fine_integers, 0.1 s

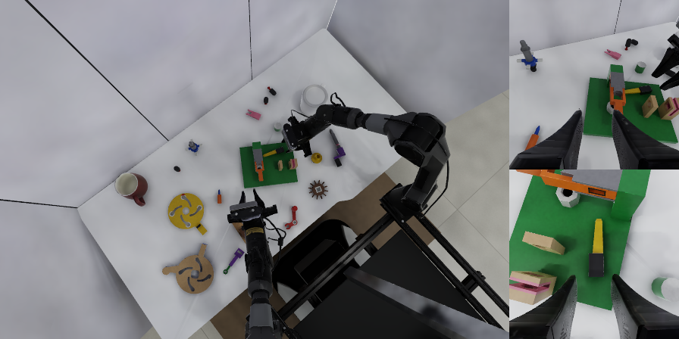R 383 -127 63, 15 49 -86, 96 -29 0, 32. L 323 93 162, 74 -43 -52, -46 -88 8, 28. Camera 240 140 1022, 15 -12 -98, -63 -78 0
38267,-12684,6336,-22209,-16423,-6091,3219,32255,9309,16250,24411,-5374,13387,2833

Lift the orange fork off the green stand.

38286,-12657,6334,-22209,-16423,-6092,3232,32792,7069,13815,24210,-5792,13699,2780
